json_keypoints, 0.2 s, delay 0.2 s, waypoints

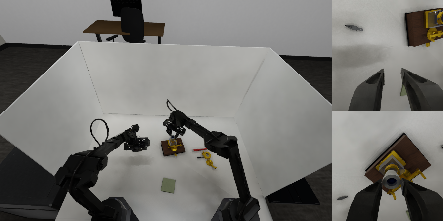R 448 -8 122, 1 2 -100, -54 -84 -2, 32. L 332 178 144, 18 -34 -92, 0 -94 35, 27. Camera -114 69 943, 70 -3 -72, -1 -100 3
{"right": {"points": [447.2, -9.6, 242.4, 462.4, 14.4, 122.9, 434.0, -29.4, 121.9]}, "left": {"points": [310.6, 219.0, 254.5, 331.8, 156.0, 151.9, 331.8, 200.1, 135.6]}}

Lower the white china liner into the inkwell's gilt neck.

{"right": {"points": [447.7, -10.5, 241.2, 458.5, 7.8, 121.4, 436.6, -25.4, 121.0]}, "left": {"points": [310.6, 219.4, 254.7, 332.1, 157.0, 151.8, 332.3, 200.4, 136.0]}}
